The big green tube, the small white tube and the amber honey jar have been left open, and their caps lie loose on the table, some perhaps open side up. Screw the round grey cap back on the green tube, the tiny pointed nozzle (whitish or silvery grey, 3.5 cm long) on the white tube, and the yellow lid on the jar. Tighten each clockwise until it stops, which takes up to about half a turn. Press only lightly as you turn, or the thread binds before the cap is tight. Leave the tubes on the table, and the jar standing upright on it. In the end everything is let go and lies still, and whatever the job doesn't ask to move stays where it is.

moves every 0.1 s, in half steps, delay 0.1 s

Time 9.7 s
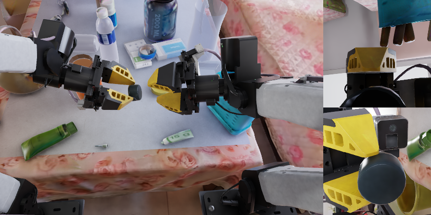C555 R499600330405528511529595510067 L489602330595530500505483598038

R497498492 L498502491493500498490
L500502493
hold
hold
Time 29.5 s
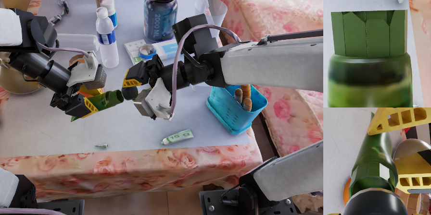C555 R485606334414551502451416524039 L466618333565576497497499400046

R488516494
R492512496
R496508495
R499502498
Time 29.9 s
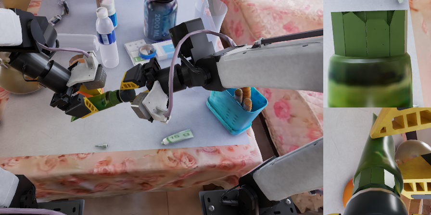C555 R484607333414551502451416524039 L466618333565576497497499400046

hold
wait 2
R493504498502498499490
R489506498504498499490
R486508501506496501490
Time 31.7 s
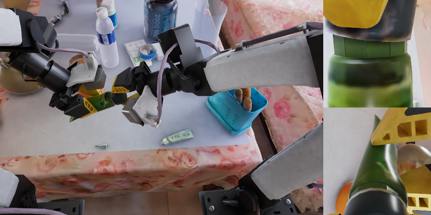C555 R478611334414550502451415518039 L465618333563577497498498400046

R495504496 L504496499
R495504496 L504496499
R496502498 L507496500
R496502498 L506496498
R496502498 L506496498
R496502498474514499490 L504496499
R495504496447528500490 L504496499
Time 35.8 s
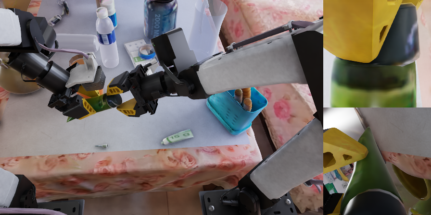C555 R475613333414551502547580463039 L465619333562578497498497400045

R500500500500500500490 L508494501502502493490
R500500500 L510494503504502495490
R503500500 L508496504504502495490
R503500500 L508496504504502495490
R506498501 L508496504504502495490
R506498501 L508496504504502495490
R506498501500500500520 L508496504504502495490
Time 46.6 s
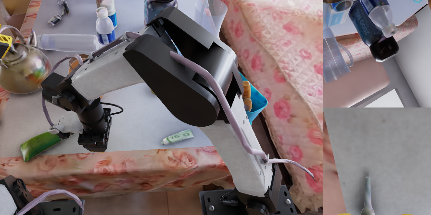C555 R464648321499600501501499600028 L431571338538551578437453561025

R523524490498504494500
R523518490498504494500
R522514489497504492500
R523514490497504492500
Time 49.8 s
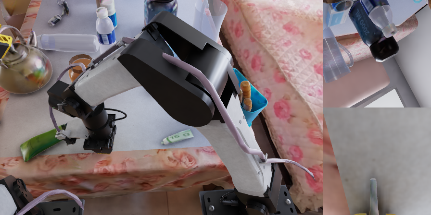C555 R469651319504600498503501600010 L431571338538551577437453562025

R529378545479466541500 L563552484502526503500
R536374561471454557500 L591580474502538503500
R548386556472444566500 L612598465502548503500
R549396548478436574500 L618602463502550503500
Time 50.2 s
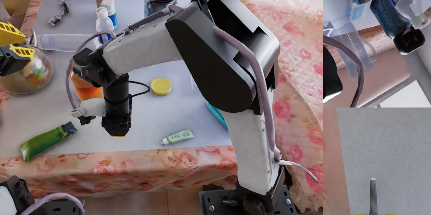C555 R479638327492599486493513599010 L442578336549550571449450570025

R543396540490436583500 L621604461502552503500
R536392541499438591500 L621606458501552502500
R514394525506446584500 L607600466498544501500
R491400512510454573500 L594596471497536502500
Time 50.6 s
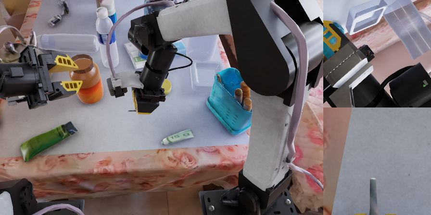C555 R491626336465589472468517593010 L463593331568548555475445580025

R469418499513468553500 L570582487491518502500
R458428494512478539500 L552572496486506501500
R463438501512488529500 L528556501486496501500
R471448505511492522500 L514546502486492501500
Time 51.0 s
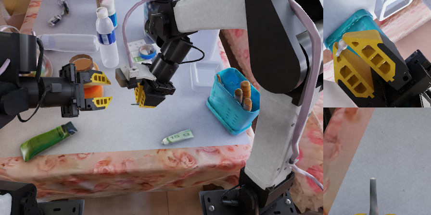C555 R491620335453581466453510588010 L477602330576548544490442581025

R475452507511494517500 L503538498487492500500
R477454510511494517500 L498530494489492498500
R477454510511494517500 L496528491490494500500
R477454510511496517500 L496526491490494500500
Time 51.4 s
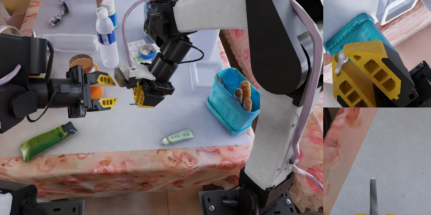C555 R490619335452581466452508587010 L478604331575549545488443582025

R482460509508496514500 L496524491492496499500
R488472504504498509500 L496522491492496499500
R494490502 L497518492494496499500
L498510497
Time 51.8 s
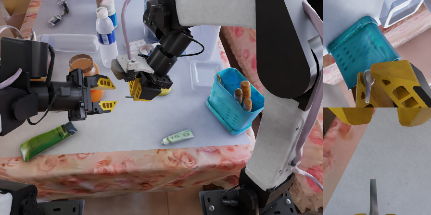C555 R488614336447579468450502587010 L478606330575550544487446583025

L499504498
hold
hold
hold
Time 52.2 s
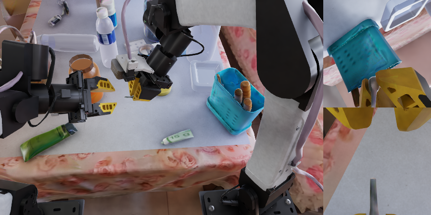C555 R487614336447578468450501587010 L478607330574551544486447584025

L503500500500502500494
L507502502500502500494
L515506506500502500495
L523512510
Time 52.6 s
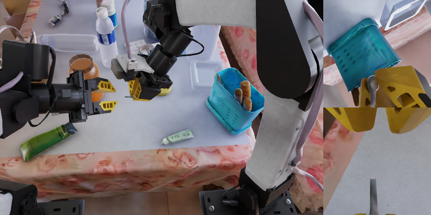C555 R487614336447578468450501587010 L478607330574550545487446583019

L526520511496502501500
L526526511493502500500
L524526512491500502500
L523524510493500500500
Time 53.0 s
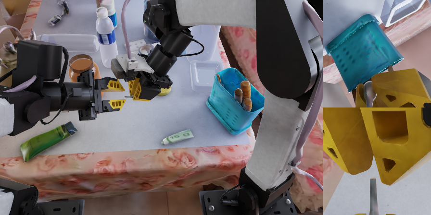C555 R487614336447578468450501587010 L483609332576549543489445583018

L517518509
L513514508
L506512505
L502508503
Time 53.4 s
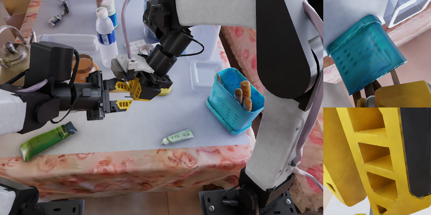C555 R487614336447578468450501587010 L487611333576549542489446583018

L500506503
L500506503
L498506501
L500504500
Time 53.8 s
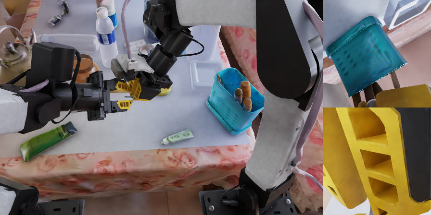C555 R487614336447578468450501587010 L487611334576550542489447584018

L501502502
hold
hold
hold
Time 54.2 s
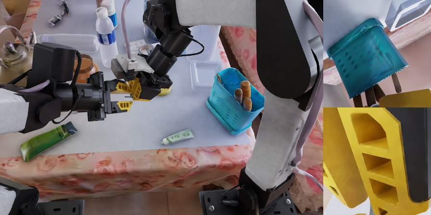C555 R487614336447578468450501587010 L487612334575551542489447584018

hold
hold
L500498503500500500482
L500498503500500500482
L500498500500502500495
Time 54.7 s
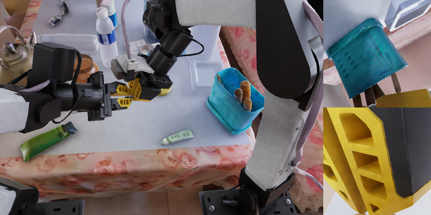C555 R488614336447579468450502587010 L487612334575551542489447584006

L500498500500502500495
L500498500500502500495
hold
hold
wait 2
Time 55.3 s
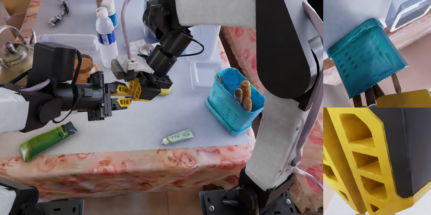C555 R488614336447579468450502587010 L487612334575551542489448584006

R500500500500500500526
R500500500500500500526
R500500500500500500515
L500496503
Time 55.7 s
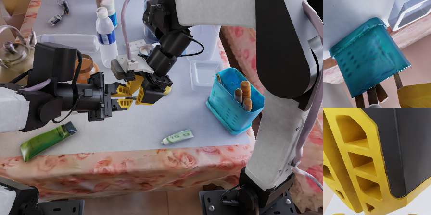C555 R488614336447579468450502587035 L487612333576551540490448585006

L500496503
L500498503
R508504504 L500498503
R516506511 L500498503
R537518512504500495521
R556528515506502488521
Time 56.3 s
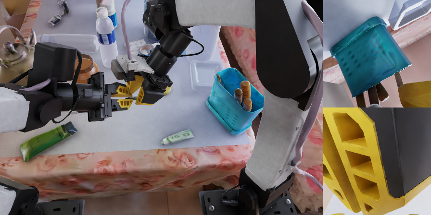C555 R488614336447579468450501586041 L487612333576551540490448585006

R583540497513504470510
R602550473518506454500
R611548458530510440500
R615542460539516433500
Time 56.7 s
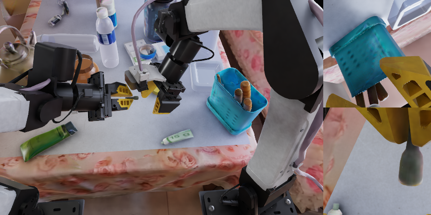C555 R499621335459587473452505588056 L487612333576551540490448585006

R602548465536518438500
R590556469530520444500
R566552485521516461500
R547540492513512475500
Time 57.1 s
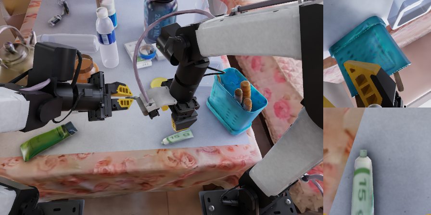C555 R512628329483598490458502591056 L487612333576551540490448585006

R529520498509508486500
R518510494504506492500
R514508492502504493500
R511506492
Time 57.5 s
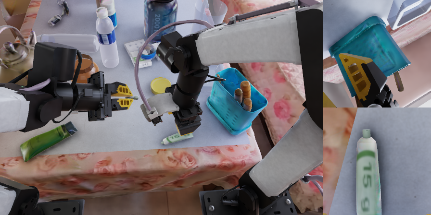C555 R515631329490599495461501592056 L487612333576551540490448585006

R511506492
R511506492
R510504493
R505500496
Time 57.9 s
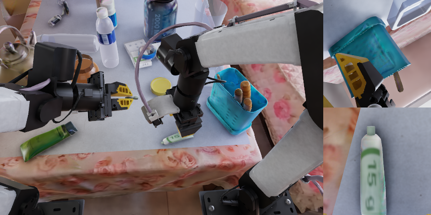C555 R516632328491599494461502592056 L487612333576551541490448585006

hold
hold
hold
hold
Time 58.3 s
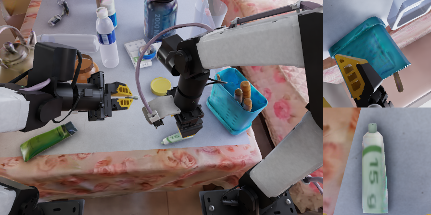C555 R517632328492600495462501592056 L487612333576551541490448585006

hold
R498510497
R496520495
R494540489
R494558485
R497568482493498498500
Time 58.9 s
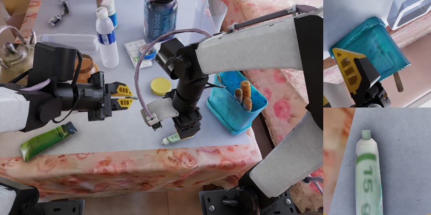C555 R515635329490599499461497592056 L487612333576551541490448585006

R504570482491500494500
R505564486492500496500
R506558488492500496500
R508546487492500496500
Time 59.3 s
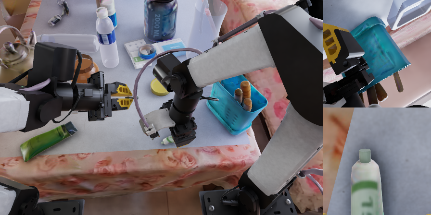C555 R514646328490599498461497592056 L487612333576551541490448585006

R506538488492500496500
R506524491495500496500
R504518492495500496500
R504512492495500496500
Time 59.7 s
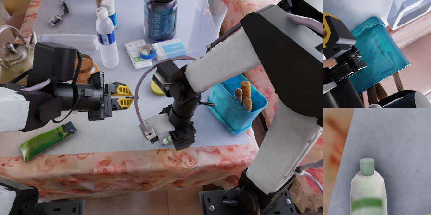C555 R515649327490599498461498592056 L487612333576551541490448585006

R504512492
R505512494
R505512494
R504510495
R502504499
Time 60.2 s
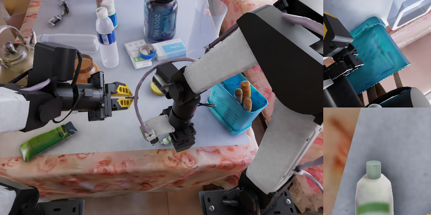C555 R515650326491600496461500592056 L487612333576551541490448585006

hold
hold
hold
R498500501500500500491
R498500501500500500491
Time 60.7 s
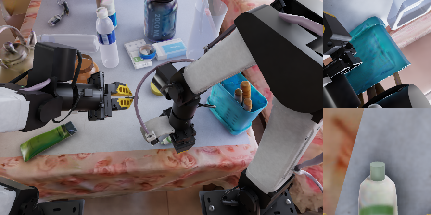C555 R515650326492600495461501592054 L487612333576551541490448585006

R498500501500500500482
R498498501501500502482
R498498501501500502482
R498498501501500502482
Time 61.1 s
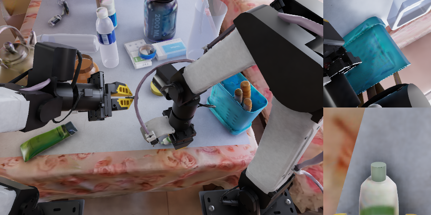C555 R515651326492600495461501592029 L487612333576551541490448585006

R498498501501500502483
R498498501501500502487
R500498503501500502489
R500498503501500502493
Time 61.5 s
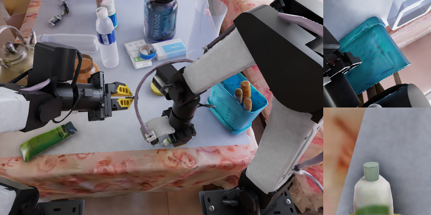C555 R515651326492600495461501592016 L487612333576551541490448585006

R498498501501500502493
R498498501500500500493
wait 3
R502482503
R504464505
R503426520497498510490 L500496497
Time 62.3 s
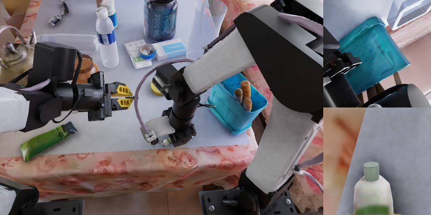C555 R516650325493600494461502592016 L487612333576551541490448585006

R496396538496496518490 L502492496501502502495
R480380566489494538490 L504482492504504502495
R465378579484488555490 L506472488507506502495
R453390574483486561490 L509462488512508503495
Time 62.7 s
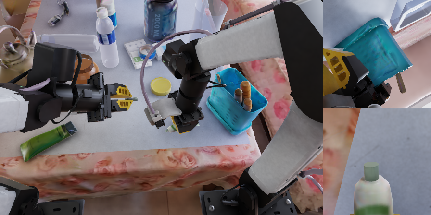C555 R517634331485598488463506593016 L487612332576552540490449585006

R445406557483484561490 L513460488514510505495
R443432524486484548490 L511466492512510503495
R442446506491488534490 L508472494511508502495
R446460488494492522490 L508480497508506501495
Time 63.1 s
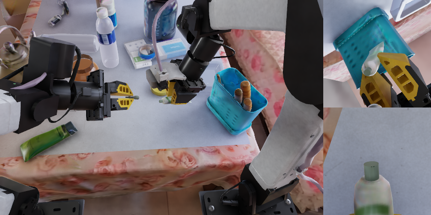C555 R511620340462591481458502591016 L488607331577551539494445584006

R449466483495496514490 L506486495506504501495
R457474480494498509490 L506488498504504502495
R468472487495500506490 L504490499
R479476496496502505490 L504490499
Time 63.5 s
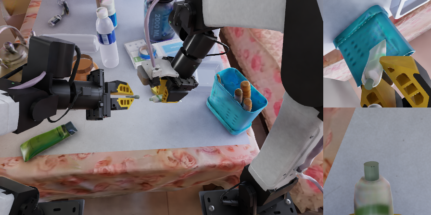C555 R505617338458588478455501589016 L488607330577551539494445583006

R484478499 L504490499
R489482498 L504490499
R490484497 L503492500
R490484497 L500496500
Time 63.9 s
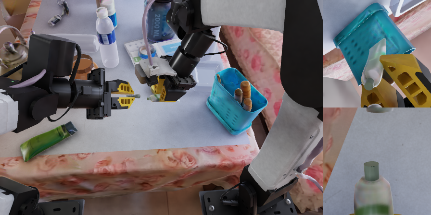C555 R504616338458588477456502590016 L488606330577551539496443582006

R492486499
R494490499
R497494500
R499496498
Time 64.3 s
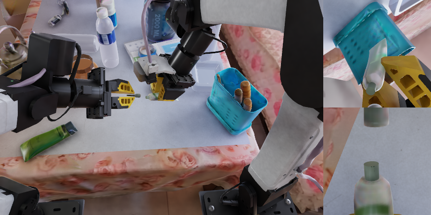C555 R502615338456587477456502590016 L489605330577551539496443582006

hold
hold
hold
hold
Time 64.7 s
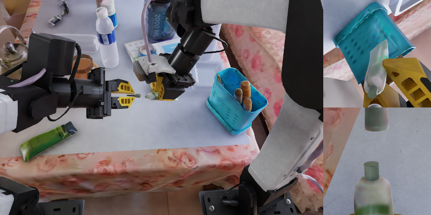C555 R502614338456587477456501590016 L488605330577551539496443582006

hold
L506500501500496503495
L512500499500494507495
L510500500500494507495
L504500505498494504495
L499500506497494502495
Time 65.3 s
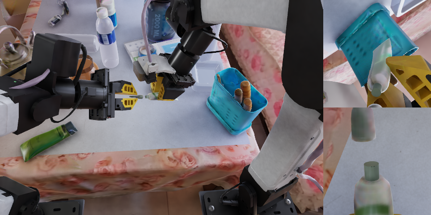C555 R502614338456587477456501590016 L490605329575553540498442581006

hold
hold
hold
hold
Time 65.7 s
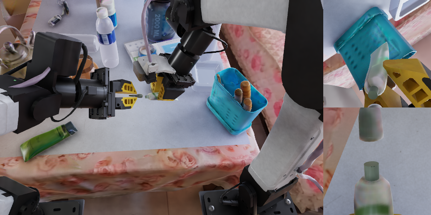C555 R502614338456587477456501590016 L490605330574554541497442581006

hold
hold
hold
R497498500500500503490
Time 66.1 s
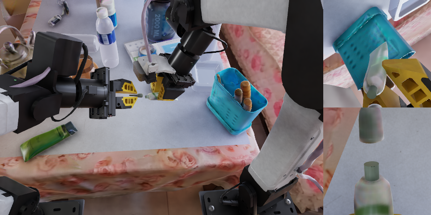C555 R502614338456587477456501590016 L490605330574554541496443582006

R493496498499500506490
R489494496496500508490
R487492492496500511490
R485490494494500512490
R484490492494500512490
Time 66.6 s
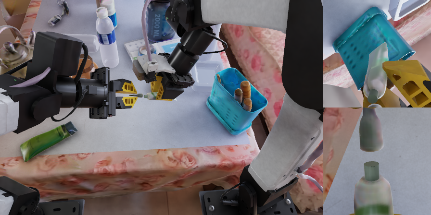C555 R501613337453585476456501590016 L490605330574554541496443582006

R484490492494500512490
R485490494494500512490
R485488494494500512490
R484488492494500512490
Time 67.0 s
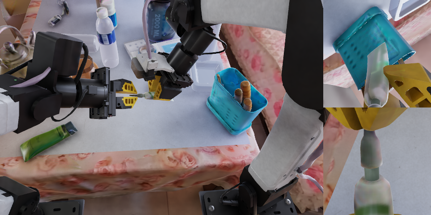C555 R500612336450582474456501590016 L490605330574554541496443582006

R488490494496500511490
R488490494496500511490
R489492496496500508490
R492494496498500507490 L497504500
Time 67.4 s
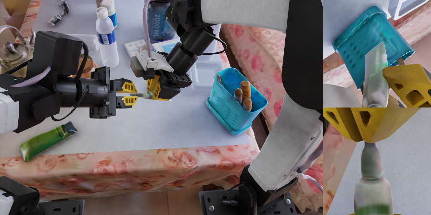C555 R499611336448581474456501590016 L490605330574553541496443582006

R493494498498500507490 L497504500
R492494496498500507490 L499504498
R492494496498500507490 L499504498
R493494498496500505490 L499504498
R493496498496500505490 L499504498
R493496498496500505490 L499504498
R493496498496500505490 L499504498
R496496498 L499504498
R496496498 L499504498
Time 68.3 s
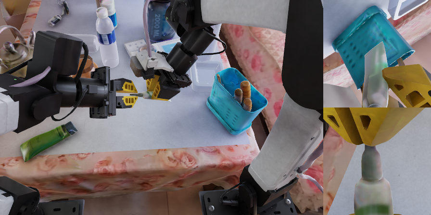C555 R498611336447580473456501590016 L490605330574553541496443582006

R496496498 L499504498518514511495
R494498499 L497504500540528523495
R494498499 L497506500557540532495
R494498499 L499506498566546538495
R494498499 L499506498570550540495
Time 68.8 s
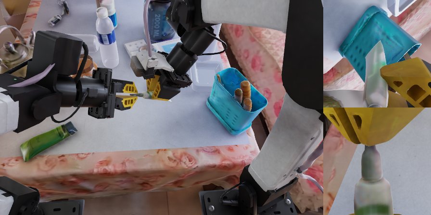C555 R499611336447580473456501590016 L490605330574553541512430570006

R494498499 L499506498571552541495
R494498499 L499506498574552542495
R497498500 L499506498574552542495
L499506498574552542495
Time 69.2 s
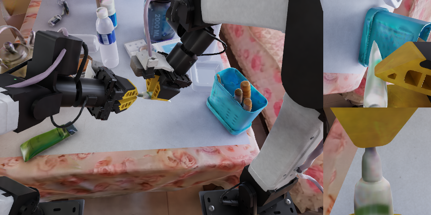C555 R498611336446580472456502590016 L490605330574553541539416537006

L499506498574552542495
L499506498574554542495
L499508498575554543495
L499506498575554543495
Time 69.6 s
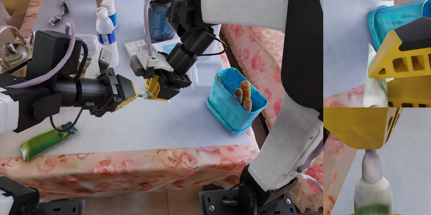C555 R498611335446579472456502590016 L490605331575553540559420495006

L499506498574552544495
L499506498573552543495
L499508498574552544495
L499508498574554544495
